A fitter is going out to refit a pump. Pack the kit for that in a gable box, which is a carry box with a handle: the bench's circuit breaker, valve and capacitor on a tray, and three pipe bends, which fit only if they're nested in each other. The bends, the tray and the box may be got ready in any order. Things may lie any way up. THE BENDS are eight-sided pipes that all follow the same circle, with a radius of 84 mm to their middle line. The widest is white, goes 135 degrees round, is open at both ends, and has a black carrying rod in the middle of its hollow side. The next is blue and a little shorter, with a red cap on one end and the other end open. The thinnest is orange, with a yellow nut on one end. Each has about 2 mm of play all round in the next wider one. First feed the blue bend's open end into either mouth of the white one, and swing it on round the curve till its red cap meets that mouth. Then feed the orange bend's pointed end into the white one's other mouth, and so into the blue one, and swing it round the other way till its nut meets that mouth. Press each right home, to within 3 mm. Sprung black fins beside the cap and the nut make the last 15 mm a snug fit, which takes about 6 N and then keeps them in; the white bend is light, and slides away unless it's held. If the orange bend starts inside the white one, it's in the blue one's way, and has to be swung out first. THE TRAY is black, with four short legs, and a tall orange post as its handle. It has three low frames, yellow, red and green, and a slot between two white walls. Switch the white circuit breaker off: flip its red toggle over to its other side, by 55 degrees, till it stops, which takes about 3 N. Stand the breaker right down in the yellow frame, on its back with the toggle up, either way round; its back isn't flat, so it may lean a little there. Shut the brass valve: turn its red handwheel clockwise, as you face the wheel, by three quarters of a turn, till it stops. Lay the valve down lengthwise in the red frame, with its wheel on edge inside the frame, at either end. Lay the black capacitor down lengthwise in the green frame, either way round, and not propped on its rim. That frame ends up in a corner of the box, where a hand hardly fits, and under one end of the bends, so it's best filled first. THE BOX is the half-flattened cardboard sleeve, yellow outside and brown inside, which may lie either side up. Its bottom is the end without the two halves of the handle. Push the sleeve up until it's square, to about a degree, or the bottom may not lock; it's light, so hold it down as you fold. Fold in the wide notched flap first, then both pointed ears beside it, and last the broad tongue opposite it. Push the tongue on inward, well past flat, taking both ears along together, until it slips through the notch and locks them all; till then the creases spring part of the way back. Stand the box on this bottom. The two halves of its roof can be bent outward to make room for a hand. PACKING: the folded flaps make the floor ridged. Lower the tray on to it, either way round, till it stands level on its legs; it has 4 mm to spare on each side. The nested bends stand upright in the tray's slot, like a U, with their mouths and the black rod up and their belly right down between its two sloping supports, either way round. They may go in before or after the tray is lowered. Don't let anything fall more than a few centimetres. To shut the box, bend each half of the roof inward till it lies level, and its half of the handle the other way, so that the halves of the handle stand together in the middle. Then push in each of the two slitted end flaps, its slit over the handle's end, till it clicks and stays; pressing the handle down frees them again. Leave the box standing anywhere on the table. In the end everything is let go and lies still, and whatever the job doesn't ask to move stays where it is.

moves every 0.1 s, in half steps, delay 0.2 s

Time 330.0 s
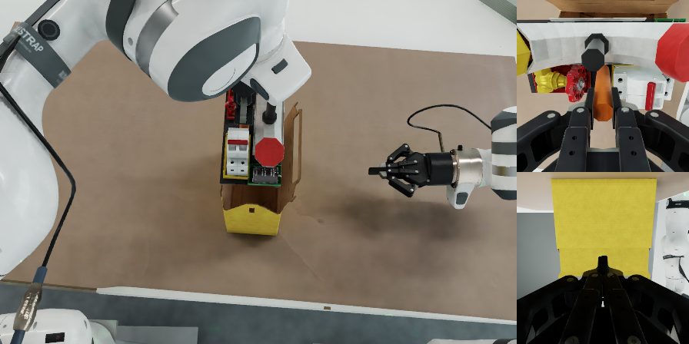C565 R568708348402518506494500400000e610609266 L498644347497599515495514401019e416607257

L521466510504506494490
L517464511504504494490
L511462511504502494490
L511460513504502494490
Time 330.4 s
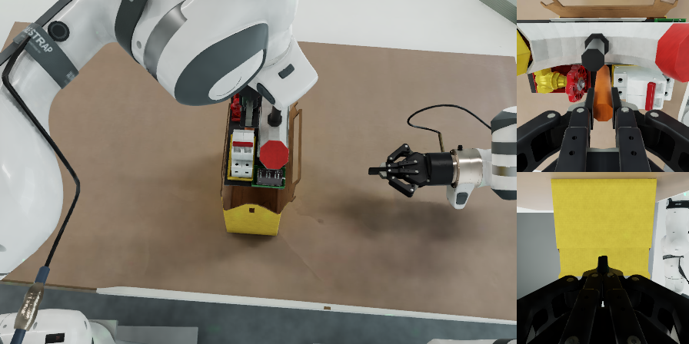C565 R568708348402518506494500400000e610609266 L500645347497599515493515401019e416607258

L511460513504502494490
L511460511504502494490
L511460511504502494490
L511458511504504494490
L511458511504504494490
L511458511504504494490
L511458511504504494490
L509458511504502494490
L509462511504502494490
L507470508502502494490
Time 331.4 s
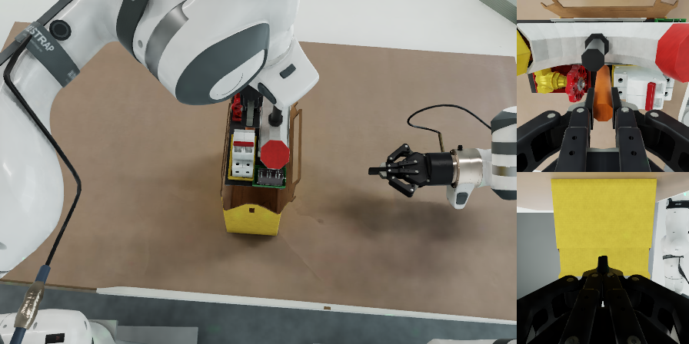C565 R568708348402518506494500400000e610609266 L501645347498599516493515401019e416607259

L504478504
L502482502
L502480502
L502480500
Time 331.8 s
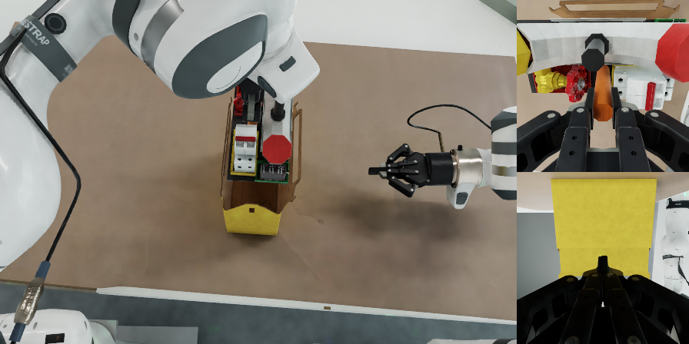C565 R568708348402518506494500400000e610609266 L501643348499599516493516402019e416607259

L502480500
L502480500
L502500502
L502522502
L502542504
L502558502
L498564498502500498490
L494562496
L489554493
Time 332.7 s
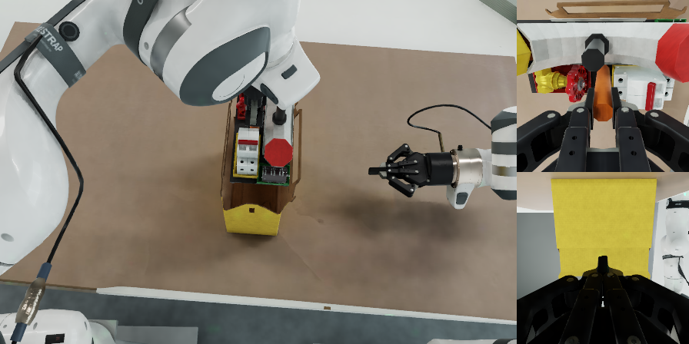C565 R568708348402518506494500400000e610609266 L503649350499599516493516402019e415607259

L485546491
L481538489
L477534490
L475532490
